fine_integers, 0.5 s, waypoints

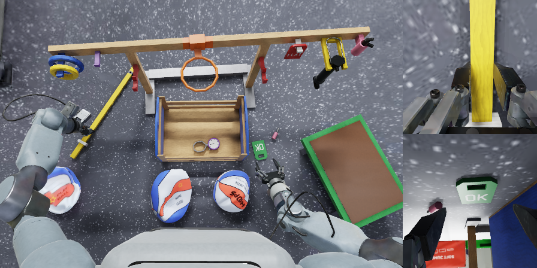R 316 -274 49, 75 14 -64, -18 98 0, 74. L 465 503 15, 15 -8 -99, -50 -87 0, 22. Camera 155 -8 1213, 24 1 -97, 0 -100 -1
31562,-27355,4908,-2057,22626,947,7403,46474,50292,1522,29827,-8011,2536,2197

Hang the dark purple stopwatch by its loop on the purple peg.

31567,-27343,4940,-2042,22707,943,7426,46519,50305,1537,29772,-8198,2461,4128
